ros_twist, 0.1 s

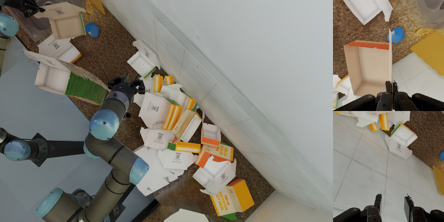R 679 -76 665, 62 32 -72, -48 87 -3, 36. L 691 551 491, 42 -22 -88, 68 71 15, 2. Camera 564 -340 1495, 11 9 -99, 62 -78 0

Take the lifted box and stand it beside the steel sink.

right_twist: {linear: {x: 0.000, y: 0.000, z: 0.000}, angular: {x: 0.00, y: 0.00, z: 0.00}}
right_gripper: {position: 0.036}
left_twist: {linear: {x: -0.191, y: 0.587, z: -0.254}, angular: {x: -0.45, y: 0.42, z: 0.86}}
left_gripper: {position: 0.000}
